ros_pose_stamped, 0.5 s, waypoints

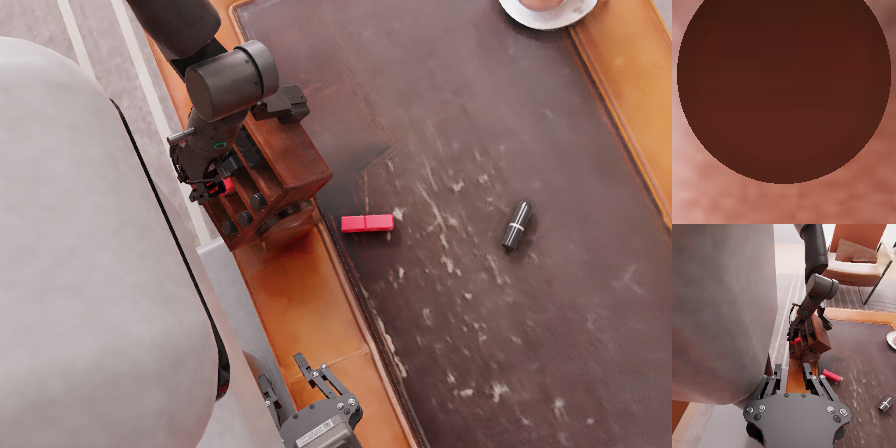R 105 -41 371, -10 90 -42, 99 11 0, 31. L 80 247 98, -37 -4 -93, 12 -99 -1, 23. Camera 141 -73 1124, 9 19 -98, 91 -42 0
right_pose: {position: {x: 0.1051, y: -0.0410, z: 0.3714}, orientation: {x: -0.561, y: -0.630, z: -0.359, w: 0.400}}
right_gripper: {position: 0.0305}
left_pose: {position: {x: 0.0803, y: 0.2472, z: 0.0978}, orientation: {x: 0.980, y: 0.059, z: -0.188, w: 0.007}}
left_gripper: {position: 0.0233}

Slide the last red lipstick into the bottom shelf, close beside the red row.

right_pose: {position: {x: 0.1051, y: -0.0412, z: 0.3712}, orientation: {x: -0.561, y: -0.630, z: -0.358, w: 0.400}}
right_gripper: {position: 0.0310}
left_pose: {position: {x: 0.1676, y: 0.2640, z: 0.2477}, orientation: {x: 0.963, y: -0.133, z: -0.103, w: 0.209}}
left_gripper: {position: 0.0312}
